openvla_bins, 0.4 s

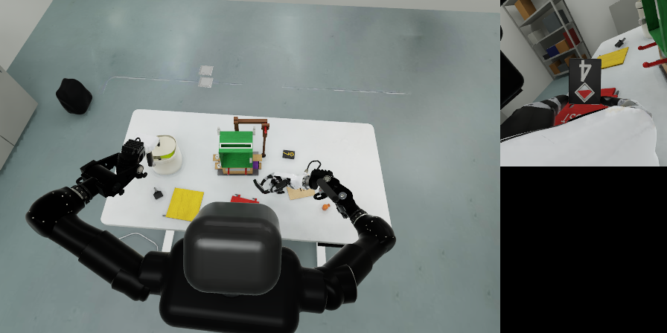R 51 89 1144, -93 35 -7, -26 -54 80, 36, tips -25 131 203, -32 183 214, -39 127 163, -60 130 156, -82 134 150. L -361 -40 1101, 12 50 86, 4 -87 50, 77, tips 27 98 188, 26 206 194, 37 127 148, 58 132 141, 79 136 135. Camera 1099, -1 -47 -88

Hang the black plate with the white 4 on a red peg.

119 127 121 81 123 164 55 128 128 128 128 128 128 128 128 128 128 128 128 128 128 128 128 128 128 128 128 128 225 128 128 128 128 128 128 128 128 128 128 128 128 128 128 128
